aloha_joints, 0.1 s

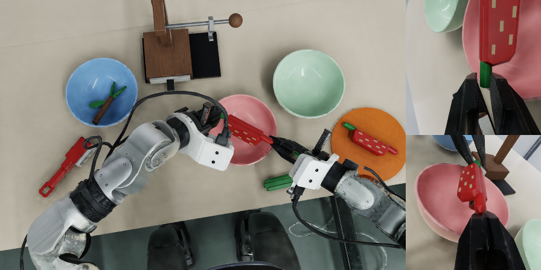R joints -8 -76 36 -19 30 -20 4, 259 -112 78, 65 71 -28, 75 -53 40, 0. L joints -58 47 -49 -13 12 11 -45, 317 -21 81, 38 -67 -63, -59 35 -73, 10. Camera 146 27 816, 19 -2 -98, -12 -99 0
[-1.018, 0.820, -0.861, -0.220, 0.212, 0.200, -0.793, 0.12, -0.142, -1.324, 0.620, -0.340, 0.532, -0.347, 0.075, 0.00]

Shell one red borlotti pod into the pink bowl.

[-1.083, 0.792, -0.875, -0.171, 0.169, 0.250, -0.900, 0.00, -0.126, -1.318, 0.615, -0.366, 0.272, -0.345, -0.062, 0.00]
